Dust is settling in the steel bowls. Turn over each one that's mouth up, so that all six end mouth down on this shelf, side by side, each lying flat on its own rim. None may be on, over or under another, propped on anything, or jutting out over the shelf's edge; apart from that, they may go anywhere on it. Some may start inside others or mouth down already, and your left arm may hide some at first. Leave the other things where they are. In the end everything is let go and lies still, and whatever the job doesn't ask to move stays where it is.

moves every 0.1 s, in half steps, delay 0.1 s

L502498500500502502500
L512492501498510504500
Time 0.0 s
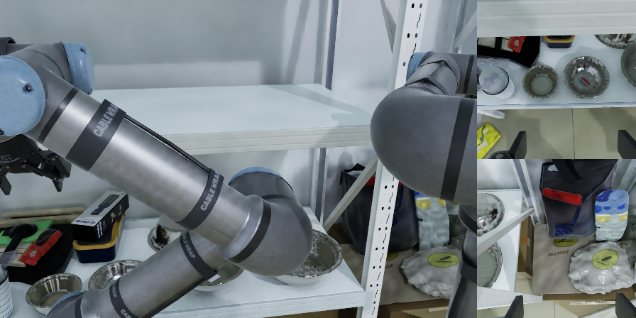C522 R635586484492587548599501514087 L410586420494588547599500513088

L524482502493522509500
L538470506490534515500
L550456507488548521500
L559444510485560527500
L569432511487570533500
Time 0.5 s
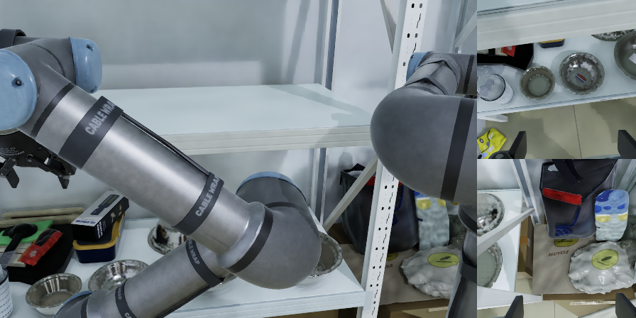C522 R635586484492587548599501514087 L415582420495590544600507498088

L575422516488576539500
L581414518490580541500
L582408520494582544500
L584404523498580544500
L582404524502576542500
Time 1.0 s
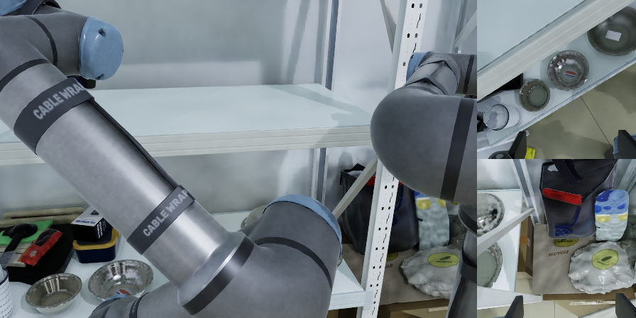C522 R635586484492587548599501514087 L428569423493591541585527454088

L580410524504570539500
L572418521507562533500
L562430518507550527500
L547448513506536519500
L531466509505524513500
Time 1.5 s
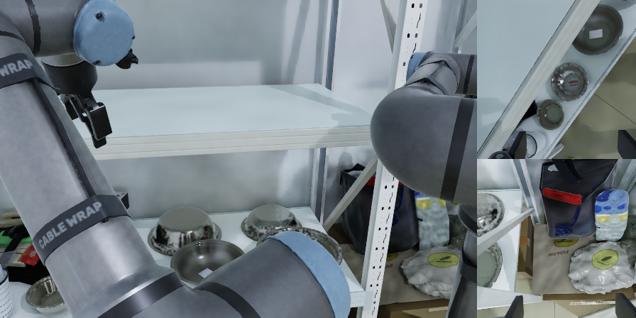C522 R635586484492587548599501514087 L438557426492588546562541433088

L518480506503514508500
L508488503502508504500
L504494502
L502496502
hold
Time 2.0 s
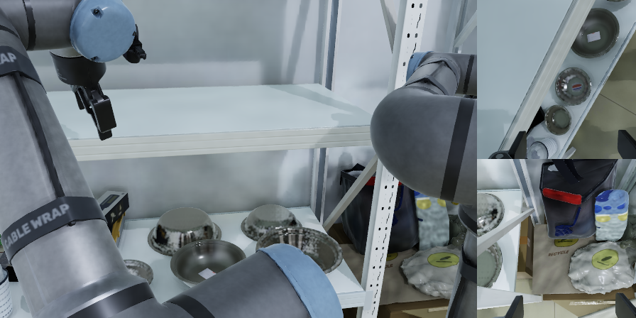C522 R635586484492587548599501514087 L440556426492588547558543431088

hold
hold
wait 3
L500498500
L506490501499506506500
L516478506501516512500
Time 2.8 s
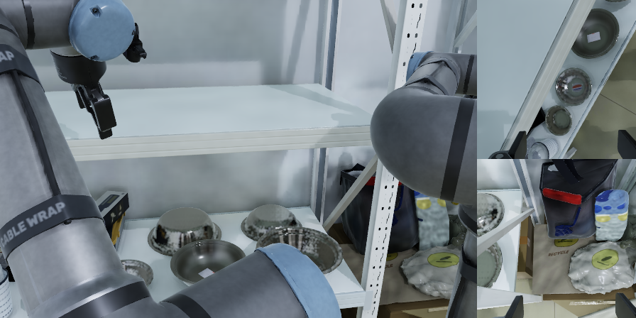C522 R635586484492587548599501514087 L440555427491588547557544430088

L527462509504528520500
L541446516507538527500
L554430522511548531500
L570416525515554536500
L586404529520560538500
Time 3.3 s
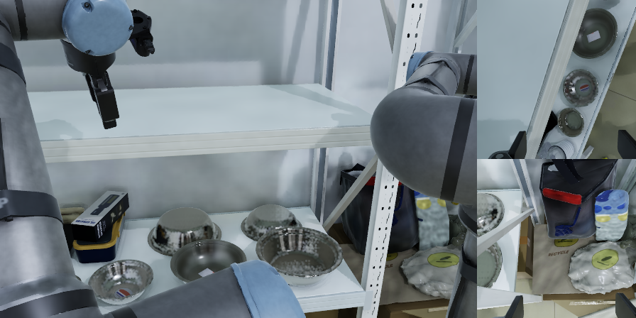C522 R635586484492587548599501514087 L445548429489585552538551423088

L599392530524562539500
L614386527528562537500
L622382524531560533500
L629384517533558527500
L628392509532552523500
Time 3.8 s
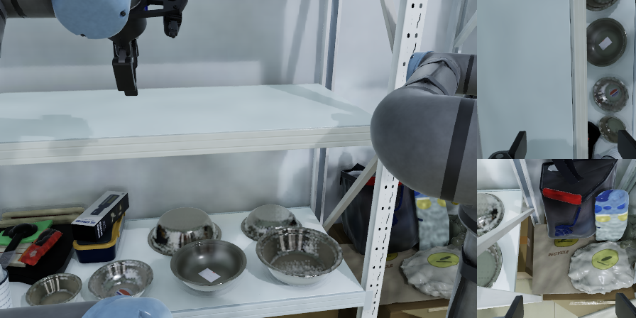C522 R635586484492587548599501514087 L461531433493575566502566425088

L619402500530546517500
L601418496525538513500
L577440494519528508500
L551460495514518505500
L529478495508510503500
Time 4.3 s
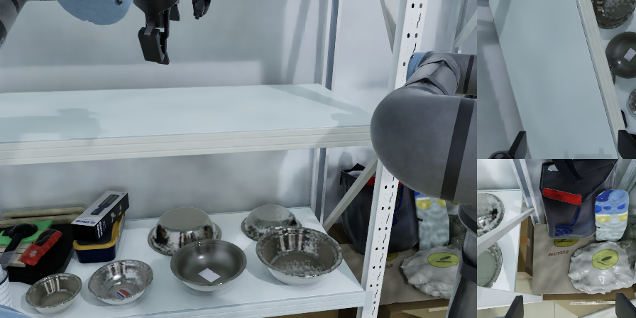C522 R635586484492587548599501514087 L476519433502565576482575436088

L514488497504506502500
L506494499
hold
hold
hold
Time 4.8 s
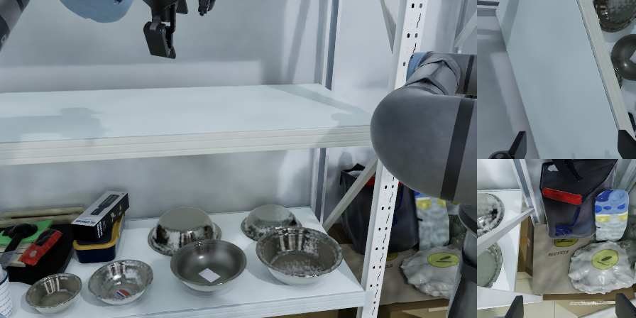C522 R635586484492587548599501514087 L478517433503564577480576438088

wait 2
R491502493
R465508472498500498500
R428520438
R389540400497500494500
R359566361495500491500
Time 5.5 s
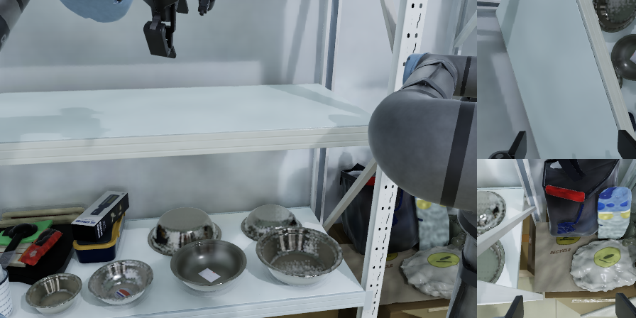C522 R630587479492588548599501514087 L478517433503564577480576438088

R344598330495500489500
R377586359495500491500
R383612346497502490500
R395640341497502490500
R402670333497502488500
